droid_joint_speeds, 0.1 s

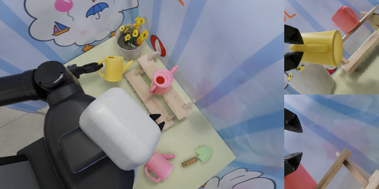R joints 21 -23 61 -107 -137 -12 71, 254 -16 211, 94 6 33, 15 80 -58, 45. L joints 87 16 23 -121 -100 17 49, 133 376 202, 97 -20 -13, 5 70 -72, 14. Camera 133 -48 1047, 12 21 -97, 86 -50 0

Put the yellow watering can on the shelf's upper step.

[0.00, 0.00, 0.00, 0.00, 0.00, 0.00, 0.00, 0.51, -0.27, -0.23, -0.16, -0.14, -0.69, 0.40, -0.26, 1.00]
